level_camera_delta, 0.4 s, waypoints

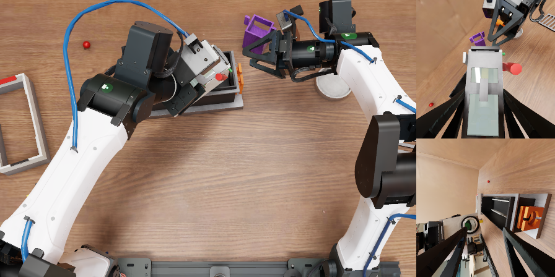R 102 717 420, -93 34 11, 36 93 12, 60. L -27 655 337, 43 75 50, 61 16 -77, 56. Camera 895, 1 95 31, 100 -1 0

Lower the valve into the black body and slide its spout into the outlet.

R513512517500507494501 L493517539501544508459
